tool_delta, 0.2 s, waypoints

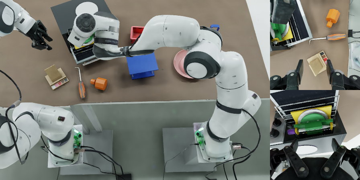R -271 936 769, -25 80 55, -95 -10 -28, 82. L -402 874 644, 34 94 3, 10 0 -99, 45. Camera 1165, -1 91 42, 100 1 0

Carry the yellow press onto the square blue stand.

R512497531501495482500 L500500500
